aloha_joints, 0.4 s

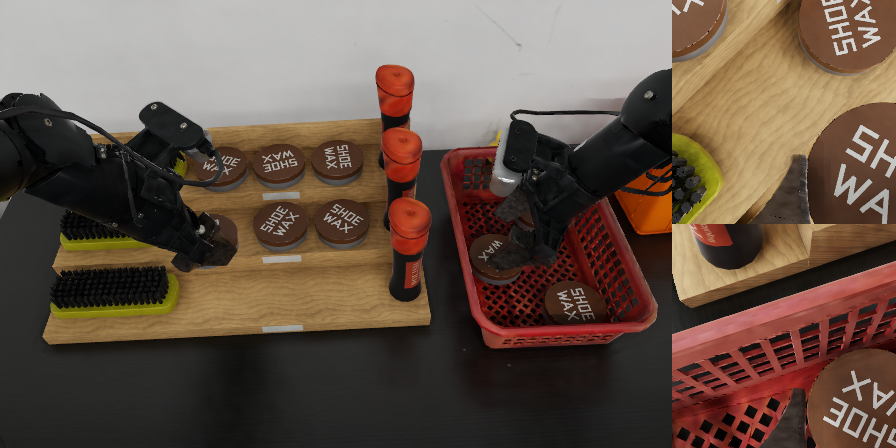R joints 7 117 -82 36 53 -85, 421 -149 56, 13 48 -87, 95 -32 -4, 75. L joints -5 96 -68 -31 46 55, 385 182 123, 32 -38 -87, -73 -68 3, 65. Camera 0 34 569, 66 2 -75, -3 -100 -4
[-0.091, 1.667, -1.190, -0.534, 0.804, 0.965, 0.66, 0.127, 2.040, -1.438, 0.632, 0.917, -1.486, 0.75]

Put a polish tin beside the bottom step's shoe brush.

[-0.089, 1.656, -1.190, -0.532, 0.783, 0.956, 0.55, 0.127, 2.039, -1.438, 0.632, 0.917, -1.486, 0.74]
